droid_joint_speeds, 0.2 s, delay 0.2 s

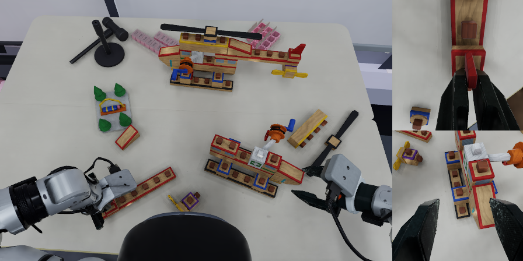R joints 34 -74 -52 -28 51 36 64, 197 -216 167, 40 65 -64, 85 -53 -2, 49. L joints -72 88 -75 -40 -79 74 -4, 163 210 44, 0 0 -100, -85 -53 0, 6. Camera 63 -5 700, 42 1 -91, 1 -100 0

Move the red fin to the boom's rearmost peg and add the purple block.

[-0.33, -0.06, 0.03, 0.11, 0.82, 0.25, -0.25, 0.40, -0.15, 0.46, 0.19, -0.01, 0.18, -0.45, -0.88, 1.00]
